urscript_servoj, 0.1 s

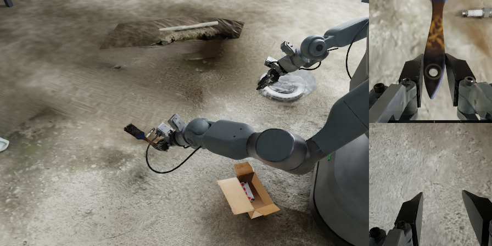R joints -81 36 4 116 65 -27 34, 371 -272 185, 57 5 -82, 9 -100 0, 40. L joints 25 -69 32 -46 -61 15 -13, 686 181 82, 69 -10 -71, -13 -99 1, 21. Camera 261 808 993, 29 -63 -72, -91 -42 0
servoj([-1.4084, 0.6286, 0.0760, 2.0194, 1.1395, -0.4732, 0.5999]) # right
rq_move(155) # right
servoj([0.4358, -1.1969, 0.5548, -0.8033, -1.0730, 0.2533, -0.2335]) # left
rq_move(203) # left

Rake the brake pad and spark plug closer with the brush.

servoj([0.4213, -1.2227, 0.5349, -0.7505, -1.0109, 0.2685, -0.1676]) # left
rq_move(255) # left
